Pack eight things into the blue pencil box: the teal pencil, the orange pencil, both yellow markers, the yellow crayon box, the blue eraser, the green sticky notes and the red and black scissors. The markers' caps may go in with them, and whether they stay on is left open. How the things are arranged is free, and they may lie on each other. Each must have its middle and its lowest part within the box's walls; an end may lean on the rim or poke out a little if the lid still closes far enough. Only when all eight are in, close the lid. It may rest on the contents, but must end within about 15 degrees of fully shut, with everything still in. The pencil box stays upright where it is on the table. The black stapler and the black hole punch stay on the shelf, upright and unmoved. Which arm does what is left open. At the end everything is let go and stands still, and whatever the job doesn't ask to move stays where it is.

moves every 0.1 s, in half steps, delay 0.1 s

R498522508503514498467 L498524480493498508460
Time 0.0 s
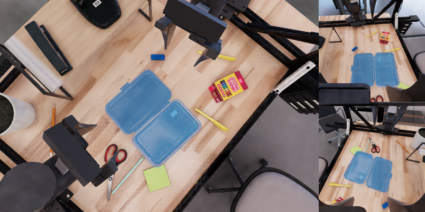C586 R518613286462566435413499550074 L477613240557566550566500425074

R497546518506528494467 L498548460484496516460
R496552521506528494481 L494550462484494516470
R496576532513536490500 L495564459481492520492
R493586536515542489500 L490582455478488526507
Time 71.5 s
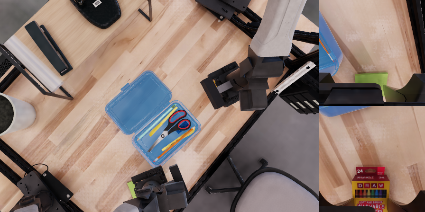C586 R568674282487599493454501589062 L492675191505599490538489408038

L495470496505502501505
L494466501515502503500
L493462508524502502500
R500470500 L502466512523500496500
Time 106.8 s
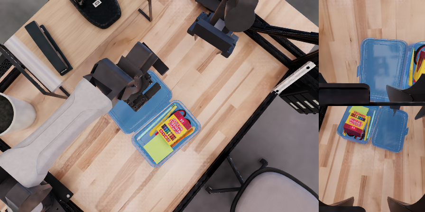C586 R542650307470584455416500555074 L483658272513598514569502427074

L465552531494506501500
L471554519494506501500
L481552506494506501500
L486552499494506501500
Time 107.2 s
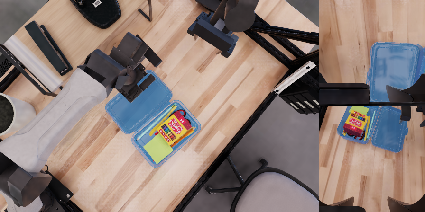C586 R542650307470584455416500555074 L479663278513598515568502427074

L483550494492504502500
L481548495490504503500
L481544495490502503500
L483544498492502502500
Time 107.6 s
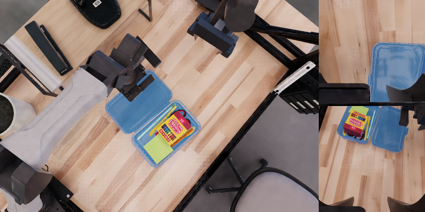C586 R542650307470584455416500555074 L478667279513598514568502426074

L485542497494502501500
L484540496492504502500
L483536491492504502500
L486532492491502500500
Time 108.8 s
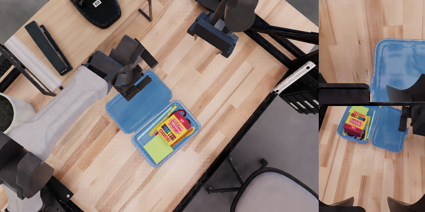C586 R542650307471584455416500555074 L476673279513599511567500426074

hold
hold
L502500499500500500460
L502500499500500500460
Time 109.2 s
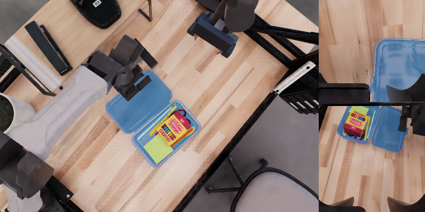C586 R542650307471584455416500555074 L476673279513599511567500426059

L500500500500500500460
L500500500500500500463
L500500500500500500484
L500500500501500502495
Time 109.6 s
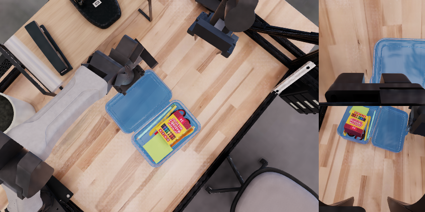C586 R542650307471584455416500555074 L476673279514598511567499425005

L498500501501500502495
L498500501501498502495
L502500503501500502495
L504500507
L505496509505502504495
L506490510508502507495
L502466512522500518495
L498444513532500528495
L500422512543498535495
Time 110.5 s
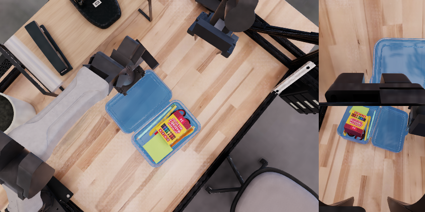C586 R542650307471584455416500555074 L476673279507599515565506424005

L503400510548496535495
L508382507554498534495
L515372505555498531495
L519372501556498530495
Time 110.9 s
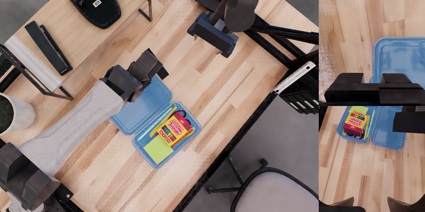C586 R542650307471584455416500555074 L476665277486594533560534427005

L524374498557496527495
L528376493556496526495
L533376488558498525495
L538382485557498523495
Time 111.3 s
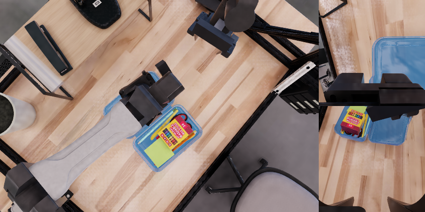C586 R542650307471584455416500555074 L479654273469580552548560436005

L537394481557498523495
L529422495544496512495
L516454507531496505495
L507472512518496499495
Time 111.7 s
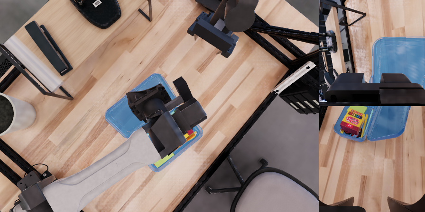C586 R542650307471584455416500555074 L484643269463565567539576448005

L502476512512496498495
L502476512512496498495
L502476512512496498495
L502478508510498497495
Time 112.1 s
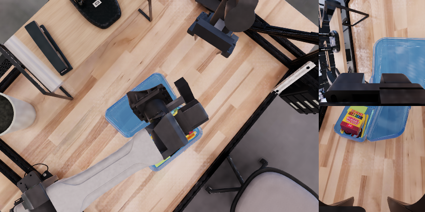C586 R542650307471584455416500555074 L484642270462563568540577451005

L501482506507498496495
L502486503
L504488502
L501492502
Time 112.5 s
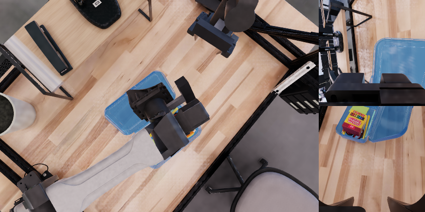C586 R542650307471584455416500555074 L485641270462561569540578453005

L500496500
hold
hold
L499498498500500500540
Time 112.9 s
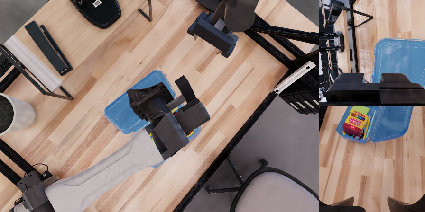C586 R542650307471584455416500555074 L485641271462561569541579453005

L499498498500500500540
L499498498500500500540
L501502497497502499540
L501502497497502499522
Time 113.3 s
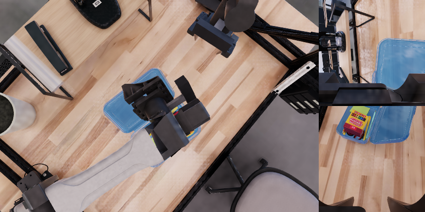C586 R542650307471584455416500555074 L484640271461560570541579455063

L501502497496502500510
hold
hold
hold
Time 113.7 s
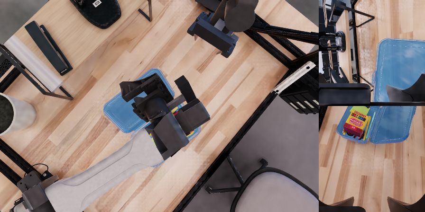C586 R542650307471584455416500555074 L485640271461560570541579455073

hold
hold
L502510499487502489500
L503522501475502480500
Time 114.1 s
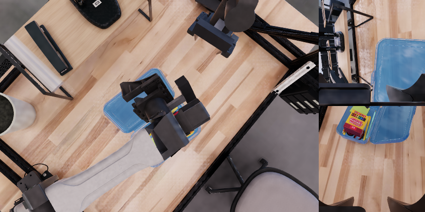C586 R542650307471584455416500555074 L485641270463562569541578452073

L502528499465502471500
L499532498459502468500
L503536494457506465500
L507540489455508466500
